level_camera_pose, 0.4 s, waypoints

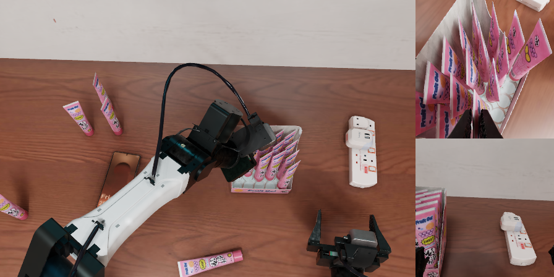R 270 682 157, 16 6 98, 98 -15 -15, 96. L 91 702 311, 60 73 31, 42 3 -91, 6. Camera 878, 0 90 44, 100 0 0
R567671289516506598598485485096 L523676328560573531542503409006

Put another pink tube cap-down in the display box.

R567671289516506599598485485096 L524680328560575529541503409000
